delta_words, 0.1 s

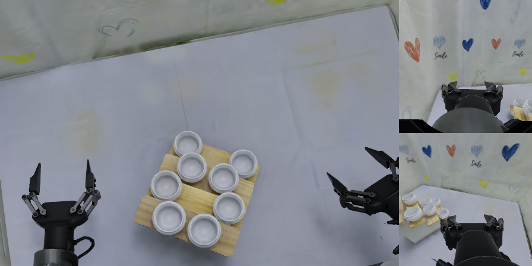R 277 1011 207, -44 59 67, 84 1 54, 89. L -250 998 201, -6 26 96, 100 -1 7, 89. Camera 1227, 0 97 25, 100 0 0

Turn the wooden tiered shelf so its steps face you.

R left 24 down 14 away 4 tipnear 2 ccw 6 tipright 1
